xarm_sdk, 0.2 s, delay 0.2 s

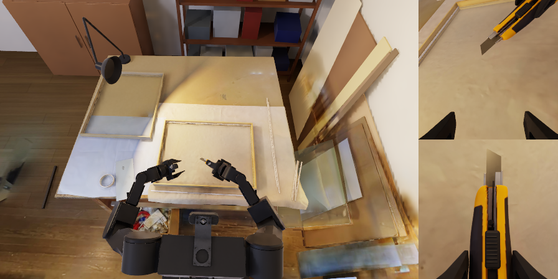R 488 -46 118, 56 38 -74, 81 -44 39, 35. L 474 143 141, 50 -76 -42, -85 -36 -37, 55. Camera -96 -19 1330, 53 1 -85, 3 -100 1
right.set_servo_cartesian([487.7, -46.4, 118.3, 152.3, -33.7, 77.9])
right.set_gripper_position(298)
left.set_servo_cartesian([473.8, 142.9, 141.0, -138.6, -55.8, -103.2])
left.set_gripper_position(464)

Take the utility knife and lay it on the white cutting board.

right.set_servo_cartesian([497.0, -7.3, 133.2, 147.3, -32.1, 95.7])
right.set_gripper_position(0)
left.set_servo_cartesian([487.4, 128.6, 145.7, -135.0, -50.8, -119.9])
left.set_gripper_position(479)
